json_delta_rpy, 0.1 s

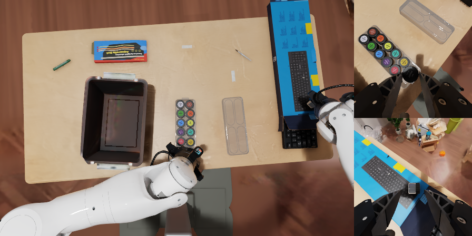R 555 -489 103, 32 -36 -88, -74 -67 0, 53. L 388 -35 83, 22 -23 -95, -72 -70 0, 33. Camera 444 18 875, 9 -1 -100, 0 -100 1

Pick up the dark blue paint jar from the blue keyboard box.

{"right": {"position": {"x": 0.4, "y": -0.9, "z": -3.8}, "grip": 0.65}, "left": {"position": {"x": 0.8, "y": -0.5, "z": -4.0}, "rotation": {"roll": 0.1, "pitch": -0.2, "yaw": -0.1}, "grip": 0.00}}
